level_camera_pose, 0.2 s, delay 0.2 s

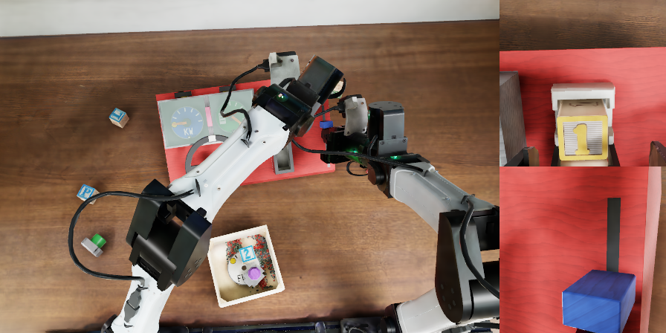R 175 820 389, -46 67 57, 89 33 33, 0. L 67 738 424, -8 78 61, 99 -2 16, 54. Camera 895, 1 93 36, 100 -1 0
R544705347454567557589533533000 L517684356492578561599498516054

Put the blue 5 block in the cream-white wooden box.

L515689359491579561599499516055
